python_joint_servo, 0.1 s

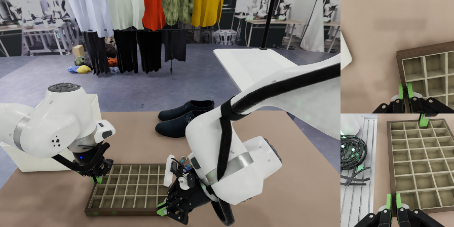R joints 42 -4 21 -152 120 159 -139, 206 28 32, 1 71 -71, 100 -1 0, 10. L joints -20 -24 -7 -164 -3 142 -21, 310 250 29, 0 0 -100, -2 -100 0, 10. Camera -95 4 577, 82 0 -57, 0 -100 0
right.servo_j([0.731, -0.074, 0.367, -2.657, 2.101, 2.767, -2.430])
right.gripper.move(0.010)
left.servo_j([-0.346, -0.420, -0.131, -2.855, -0.060, 2.482, -0.361])
left.gripper.move(0.010)

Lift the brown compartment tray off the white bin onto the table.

right.servo_j([0.730, -0.074, 0.368, -2.657, 2.099, 2.767, -2.427])
right.gripper.move(0.002)
left.servo_j([-0.346, -0.418, -0.131, -2.853, -0.057, 2.479, -0.364])
left.gripper.move(0.003)
